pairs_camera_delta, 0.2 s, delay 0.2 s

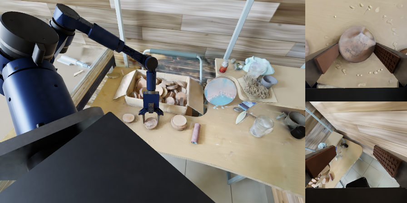R 622 256 102, 52 -2 85, 39 89 -22, 75. L -9 117 818, -1 90 43, -100 -1 1, 70. Base. Head 42 50. Camera 720, 0 -64 -77

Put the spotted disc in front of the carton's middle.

R: position x=+0 y=+0 z=+0 | L: position x=+0 y=+1 z=+2 rotation rx=-0.1 ry=-0.1 rz=+0.1 grip=+5 | base forward=+0 left=+0 turn_left=+0.0 | head pan=-0.1 tilt=+0.0
